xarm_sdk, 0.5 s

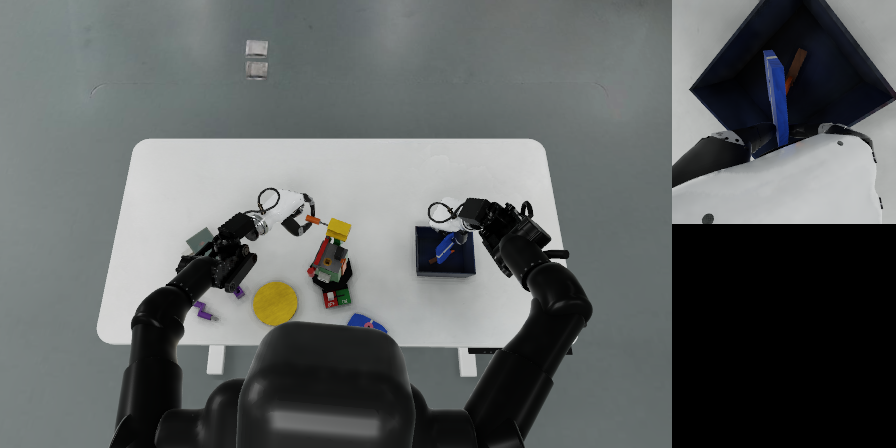R 461 -313 79, -20 -16 -97, 70 67 -26, 6, tips -20 120 199, -21 156 219, -32 110 174, -53 115 167, -72 125 156. L 514 29 98, -12 -73 -68, 93 -32 18, 13, tips 30 117 189, 33 168 199, 39 126 149, 60 131 142, 82 135 135. Camera 15 -40 1221, 40 1 -92, -2 -100 -2
right.set_servo_cartesian([460.9, -313.3, 78.9, -164.9, -1.2, 133.4])
right.set_gripper_position(59)
right.move_thumb(-19.7, 120.4, 198.8)
right.move_index(-20.7, 155.5, 218.8)
right.move_middle(-31.6, 109.7, 174.1)
right.move_ring(-52.9, 115.2, 167.2)
right.move_little(-72.0, 125.0, 156.4)
left.set_servo_cartesian([514.0, 28.9, 98.3, 165.1, 45.6, 60.1])
left.set_gripper_position(133)
left.move_thumb(30.3, 117.2, 189.4)
left.move_index(32.8, 168.1, 199.1)
left.move_middle(38.7, 126.3, 148.5)
left.move_ring(60.3, 130.7, 141.8)
left.move_little(81.5, 134.5, 135.4)

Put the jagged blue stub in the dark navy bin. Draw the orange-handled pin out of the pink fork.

right.set_servo_cartesian([462.5, -313.0, 69.8, -165.2, -1.0, 133.2])
right.set_gripper_position(0)
right.move_thumb(-19.6, 120.1, 199.0)
right.move_index(-20.7, 156.0, 218.9)
right.move_middle(-31.6, 109.7, 174.0)
right.move_ring(-52.9, 115.2, 167.1)
left.set_servo_cartesian([513.9, 28.8, 98.3, 165.1, 45.6, 60.1])
left.set_gripper_position(0)
left.move_thumb(30.3, 117.0, 189.5)
left.move_index(32.8, 168.2, 199.1)
